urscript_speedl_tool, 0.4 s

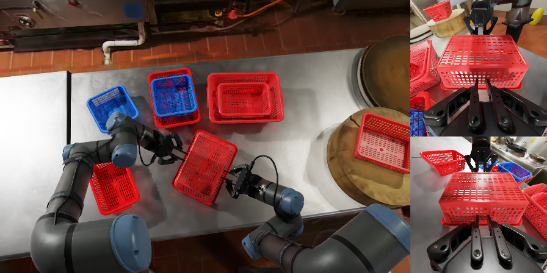R 128 1161 259, -62 66 42, 40 -20 89, 22. L -38 1164 335, 73 66 -19, -41 20 -89, 22. Camera 1255, 4 94 34, 100 -4 0

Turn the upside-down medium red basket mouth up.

speedl(in_tool([-0.009, -0.040, 0.012, 0.12, 0.05, 0.16]), a=5) # right
rq_move(191) # right
speedl(in_tool([-0.014, 0.039, 0.004, -0.13, 0.04, -0.15]), a=5) # left
rq_move(192) # left
